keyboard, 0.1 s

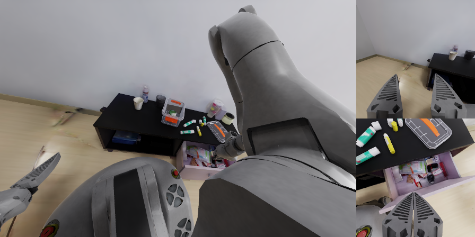R 398 527 291, 11 97 20, 95 -5 -30, 0. L -365 440 133, -42 39 82, 89 0 46, 119. Base. Head -31 47. Camera 873, 20 66 73, 96 -28 0

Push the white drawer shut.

R> d4 f2 s4
